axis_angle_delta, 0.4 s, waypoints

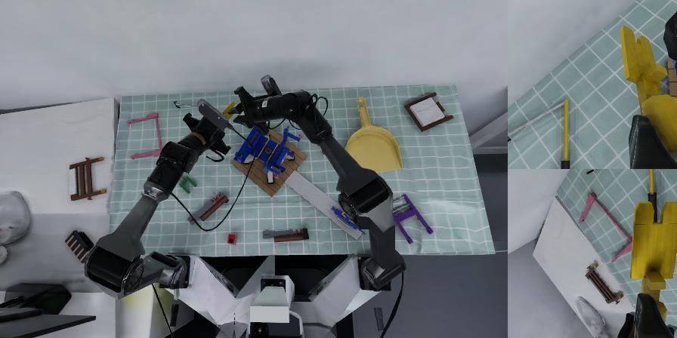R 412 96 262, 23 73 -64, -54 -46 -71, 22. L 385 145 253, 68 -25 -69, -58 -76 -30, 21. Camera 0 -11 1062, 30 6 -95, 1 -100 -6

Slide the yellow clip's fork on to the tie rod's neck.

right position: -2.1 -4.3 2.8; rotation: -0.80 -0.51 0.33 7.9; gripper: 2.2
left position: -2.0 0.9 1.7; rotation: -0.85 -0.12 0.51 3.6; gripper: 0.0
